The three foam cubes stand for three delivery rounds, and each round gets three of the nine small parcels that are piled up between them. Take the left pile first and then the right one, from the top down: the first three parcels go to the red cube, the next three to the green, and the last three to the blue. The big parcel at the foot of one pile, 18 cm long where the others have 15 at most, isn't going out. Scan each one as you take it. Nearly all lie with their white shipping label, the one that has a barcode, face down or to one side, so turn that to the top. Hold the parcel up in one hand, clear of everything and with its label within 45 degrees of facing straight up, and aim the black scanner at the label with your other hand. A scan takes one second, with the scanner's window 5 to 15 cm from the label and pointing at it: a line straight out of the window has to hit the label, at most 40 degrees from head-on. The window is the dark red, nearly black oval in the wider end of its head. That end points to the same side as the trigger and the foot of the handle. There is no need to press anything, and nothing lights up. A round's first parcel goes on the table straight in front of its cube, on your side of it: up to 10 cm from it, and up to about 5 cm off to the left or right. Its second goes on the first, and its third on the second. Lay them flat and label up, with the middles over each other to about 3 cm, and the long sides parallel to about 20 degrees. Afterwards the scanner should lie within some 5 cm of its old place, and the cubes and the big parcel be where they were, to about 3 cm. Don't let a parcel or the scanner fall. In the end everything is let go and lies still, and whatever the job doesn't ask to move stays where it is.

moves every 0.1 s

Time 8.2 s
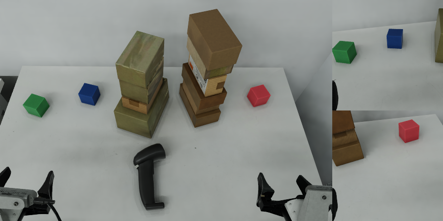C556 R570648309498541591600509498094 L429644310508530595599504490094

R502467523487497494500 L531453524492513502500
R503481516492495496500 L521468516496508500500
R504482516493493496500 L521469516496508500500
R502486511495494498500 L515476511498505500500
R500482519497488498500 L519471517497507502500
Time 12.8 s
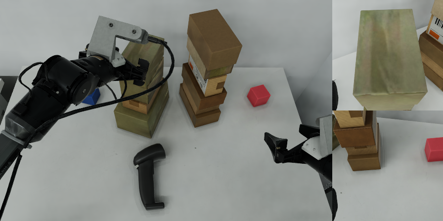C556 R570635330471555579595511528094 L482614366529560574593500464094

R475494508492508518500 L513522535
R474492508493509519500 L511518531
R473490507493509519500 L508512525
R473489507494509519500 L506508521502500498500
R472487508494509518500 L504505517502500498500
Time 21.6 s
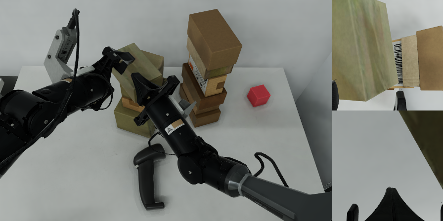C556 R486611352443482580447583481000 L478608350546547575552417519093

L481488475
L480490474498499502500
L479493472498499503500
L484498480498499503500
L493511480497501505500
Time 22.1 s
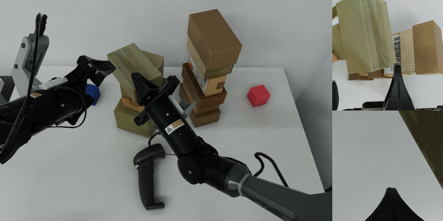C556 R486611352443482580447583481000 L471602337546547575554418519093

L500525478496503507500
L504530477495503508500
R501497501501500498500 L504533476495504509500
R502494501501501495500 L502535476496504510500
R504492501502502493500 L501539475496505511500
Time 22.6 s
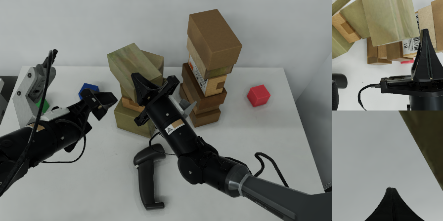C556 R486611352443482580448583481000 L471610326546553571561423518093

R504491501502502494500 L501530484497503508500
R504489502503502492500 L500531485497503509500
R503489502504502489500 L500535483497504510500
R503488502505501486500 L499541479497505513500
R504490502504501489500 L499533487498503511500
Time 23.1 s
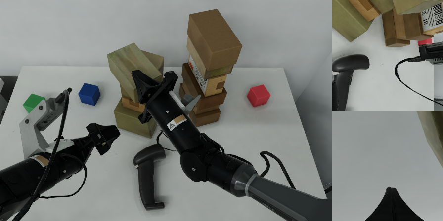C556 R487608351442486580459590485000 L471621316546559566570430514093

R504490501504501488500 L500534489498503511500
R504489500505501487500 L501538488498504513500
R504488500505501485500 L501545484498505515500
R504490501504501489500 L500535491498503513500
R504491501504500488500 L502536493498503514485
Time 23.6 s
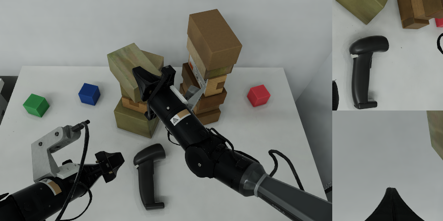C556 R487605351440491579474596491000 L472633308544565561578438510093

R504491500504500487500 L506540492498504517485
R505490499505499485500 L508548490497505520492
R504491499504500489500 L504539495497502517500
R505492499504499487500 L508539498497502519500
R505492498505499484500 L513541498497502522500
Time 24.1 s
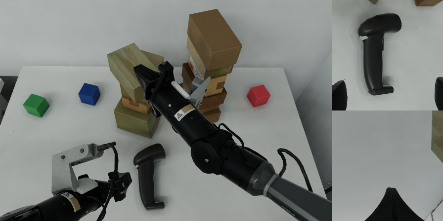C556 R488603350437498578491600496000 L476645302540574555587450505078

R505492499504499485500 L513539499498502522500
R505492497505498483500 L515538506499501525500
R506493496504497482500 L518535513499500527500
R506494497503497485500 L513529514500500523500
R506496496503496485500 L510528520499498522500
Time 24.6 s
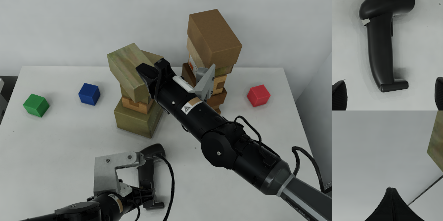C556 R490601348434507575512599502000 L486657303524584549596471503078

R506497496503496485500 L508529526497496523500
R506498496503496484500 L507530528496495523500
R507499494504495482500 L504534529495494522500
R509500493504493480500 L502535529495494521500
R508500495503495484500 L495527521496495518500
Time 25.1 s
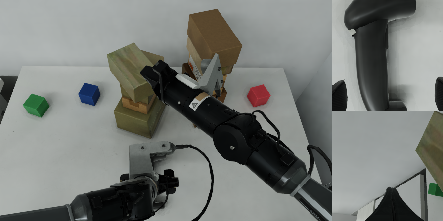C556 R492601345431518570534594509000 L495668313507590544599489506078

R508501495503494484500 L488517512498496514515
R509503494502493483500 L484508506500496511515
R512506494504491479500 L483505504500496509508
R514507494504491478500 L483504503501496509500
R514508494504490479500 L483504503501497509500
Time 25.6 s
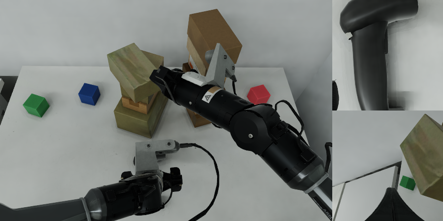C556 R497602343431531565555581520000 L496670314503591542600493507093

R514509494503490479500 L485504503501497508500
R515511495504489479500 L489502503501498506500
R516512495504488480500 L493501502501498504500
R517514496504487480500 L496500501
R515513495503487481500 L498499501
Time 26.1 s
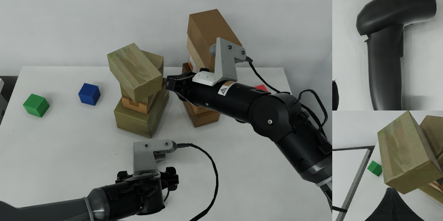C556 R505606342434546559573558537000 L492671315497590543600499510093

R509509495500490488500
R507509494499490490500
R507509494499491491500
R506510494499490491500
R503509494498492493500
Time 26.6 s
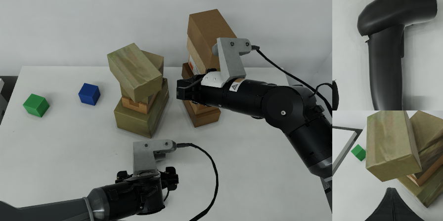C556 R509608342436553555577544547000 L492671315496590543600499510093

R502508494497492494500
R502509493496492495500
R503510493497492494500
R502511494496492495500
R499509495496494497500
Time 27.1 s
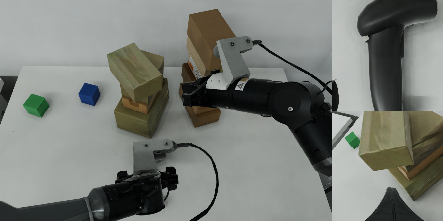C556 R513609340437558552577533555000 L492671315496590543600499510093

R497507495495496500500
R495506496494497501500
R495506496494497501500
R495506496494497502500
R495507497494498502500
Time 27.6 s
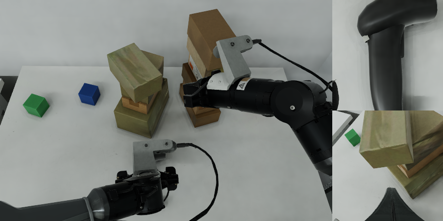C556 R513609340437559551576533556000 L492671315496590543600499510093

R495507498495498502500
R496505499496499501500
R498503499
hold
hold
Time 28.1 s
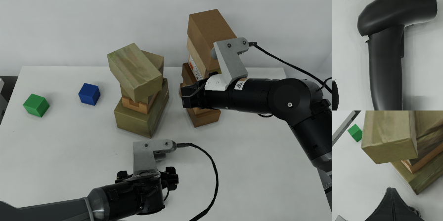C556 R512611339436560548575536556000 L492671315496590543600499510093

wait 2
L498495508503505500500
L495489516506510500500
L491482524509516502500
L488478528511520502500
L486476529512522504500
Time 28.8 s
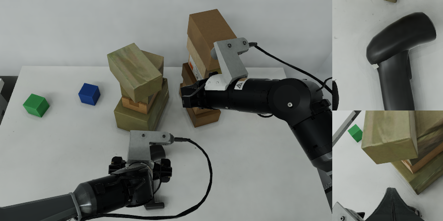C556 R512611339436560547575536555000 L488665323500586551600503494093

L485475528513522505500
L486475526513522506500
L486475524514522506500
L488476522514522506500
L490476520514522506500
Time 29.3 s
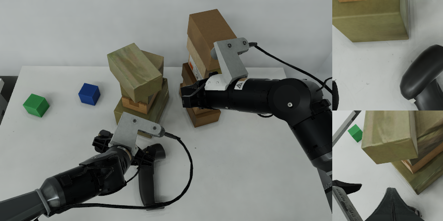C556 R512611339436560547575536555000 L481657333507578562594515471093

L492477517514522506500
L494477515514523506500
L497478512513522505500
L499478511513522504500
L502478509514522504500
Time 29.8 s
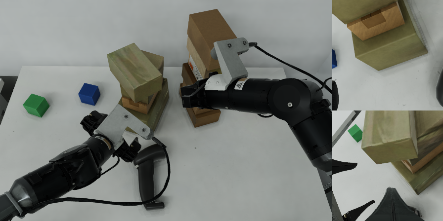C556 R512611339436560547575536555000 L474648340517568571578535448093

L503477508515522503500
L505475507516521502500
L506474507517520501500
L508473507518519501493
L510473508519519501493
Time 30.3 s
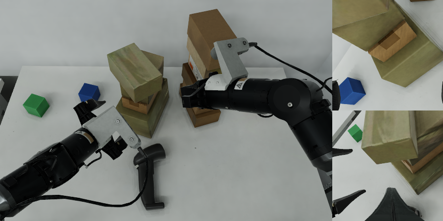C556 R512611339436560547575536555000 L471641343528557577557555439089

L511473508520518501500
L512474507520517500500
L512475507521516500500
L513475507521516501500
L514476506522516502500
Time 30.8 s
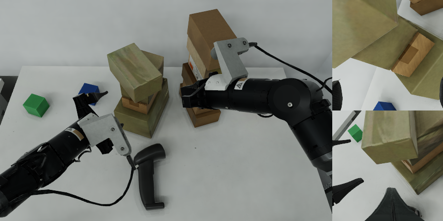C556 R512611339436560547575536555000 L471637347538543582536575444087

L514477505522516502500
L514479504523516502500
L514480505522515501500
L514482504522514500500
L514482503522513499500
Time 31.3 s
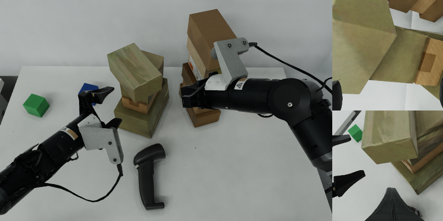C556 R512611339436560547575536555000 L473635349549529582511591461087

L513482501522513499500
L511481501522512498500
L509479499523511497500
L508478497524511497500
L504477498523508496500
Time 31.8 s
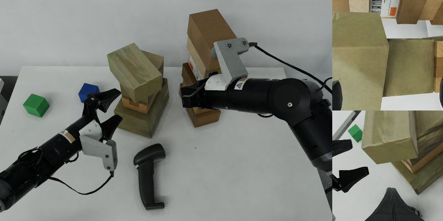C556 R512611339436560547575536555000 L475634348560516578494599485087

L501475499522506494500
L501476500515504492500
L500477500509502489500
L500479500505501488500
L501480500504500487500
